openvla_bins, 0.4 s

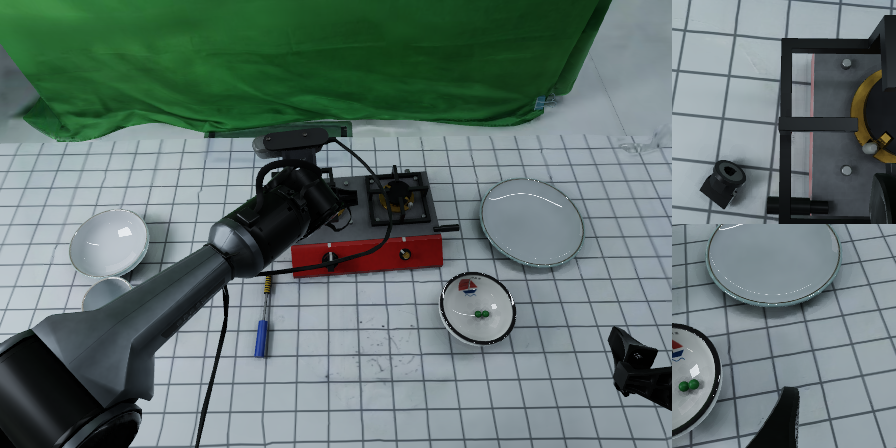R 358 135 483, 13 -32 94, 99 15 -8, 74. L -47 -31 644, -7 -2 100, 99 -9 6, 6. Camera 676, 0 -49 -87

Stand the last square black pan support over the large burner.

128 128 128 128 128 128 192 140 136 159 127 129 129 0
